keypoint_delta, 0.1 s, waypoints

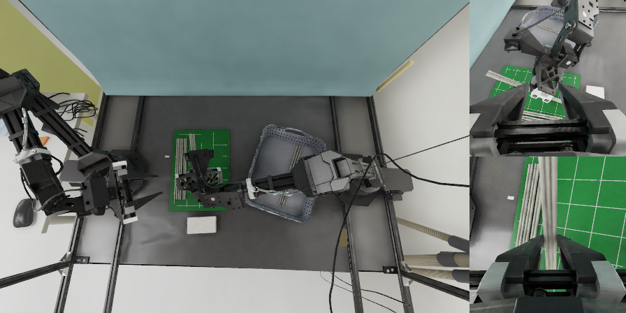R -146 723 153, -33 77 55, 94 25 21, 17. L -215 542 73, 84 46 29, 27 13 -96, 39. Camera 809, 0 96 27, 100 0 0

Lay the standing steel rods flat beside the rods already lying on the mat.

R493497543500525448488527440 L501500500501499494499499503
